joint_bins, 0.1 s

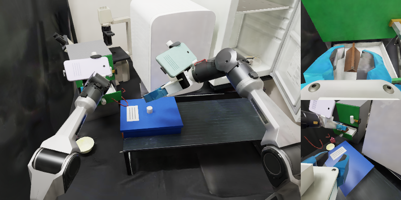R joints 13 83 -92 35 61 96, 386 -47 300, 56 58 -59, 72 -70 -1, 52. L joints -20 113 -113 38 54 92, 584 195 206, 83 18 -53, 21 -98 0, 36. Camera -219 32 744, 79 -9 -61, -12 -99 -1

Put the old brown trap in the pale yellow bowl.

128 128 128 128 128 128 99 128 128 128 128 128 128 55
